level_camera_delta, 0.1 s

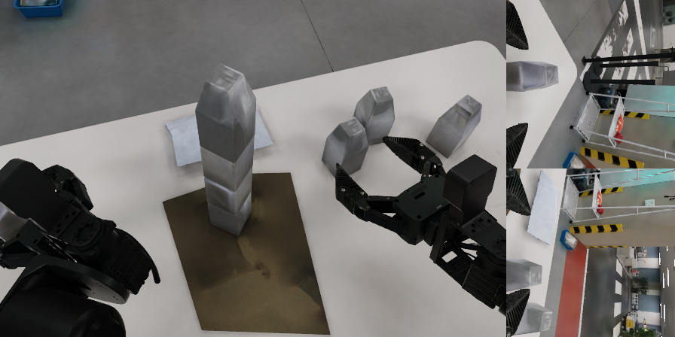R 153 600 380, -51 24 83, 85 1 52, 86. L -346 605 295, -77 42 48, 53 0 85, 85. Camera 745, 0 87 50, 100 0 0

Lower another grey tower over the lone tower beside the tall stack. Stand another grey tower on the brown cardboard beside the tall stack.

R510504507499505499499 L489504500500494500499
